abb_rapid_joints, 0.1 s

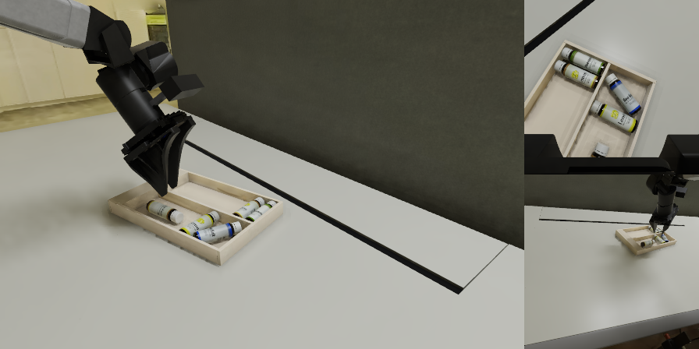R joints 10 145 122 -54 34 55, 517 24 81, 28 -52 -81, -78 -62 13, 35. Camera 308 -485 349, 57 70 -43, 77 -64 -1
MoveAbsJ [9.9,144.7,122.3,-54.3,34.1,55.2], vmax, fine, tool0;
g_MoveTo 34.9;

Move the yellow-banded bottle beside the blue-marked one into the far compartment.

MoveAbsJ [8.6,140.9,120.5,-50.1,29.3,37.1], vmax, fine, tool0;
g_MoveTo 35.3;
